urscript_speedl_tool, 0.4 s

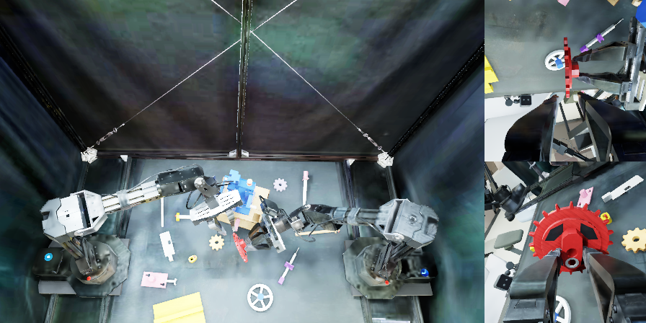R 48 1073 255, -89 26 -37, -17 56 81, 21. L -9 1001 282, 38 86 -36, 90 -25 36, 20. Camera 1231, 3 89 45, 100 -3 0

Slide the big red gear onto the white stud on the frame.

speedl(in_tool([0.018, -0.042, -0.008, -0.05, 0.16, 0.13]), a=5) # right
rq_move(213) # right
speedl(in_tool([-0.001, 0.001, 0.000, 0.00, 0.00, 0.00]), a=5) # left
rq_move(169) # left
